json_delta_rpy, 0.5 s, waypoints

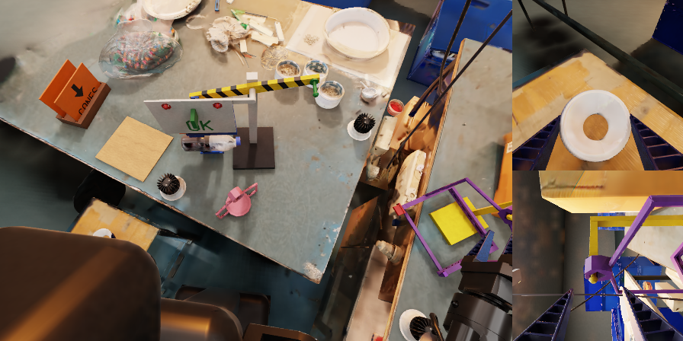R 262 -671 230, 86 -52 1, 0 -1 -100, 59. L 161 425 -220, 75 43 -50, 50 -87 0, 81. Camera 146 -165 762, 35 4 -94, 11 -99 0

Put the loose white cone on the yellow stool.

{"right": {"position": {"x": 0.1, "y": 0.1, "z": -0.1}, "rotation": {"roll": 0.0, "pitch": 0.1, "yaw": 0.1}, "grip": 0.58}, "left": {"position": {"x": -0.5, "y": 0.7, "z": -16.3}, "rotation": {"roll": 0.1, "pitch": 0.1, "yaw": 0.0}, "grip": 0.68}}
